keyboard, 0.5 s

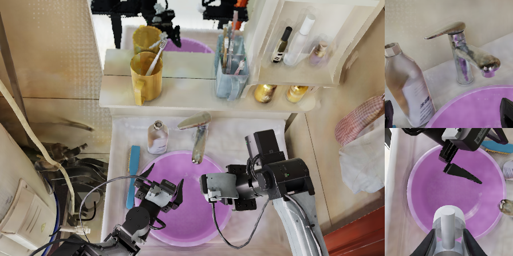R 130 781 276, -50 86 12, -13 -21 97, 23. L 3 906 369, 39 4 92, 89 23 -38, 92. Camera 1058, 7 86 50, 100 -9 0

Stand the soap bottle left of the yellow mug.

R> d14 r13 s12 i18 q23 l19 x14 L> a3 f15 w61 k1 q17 l7
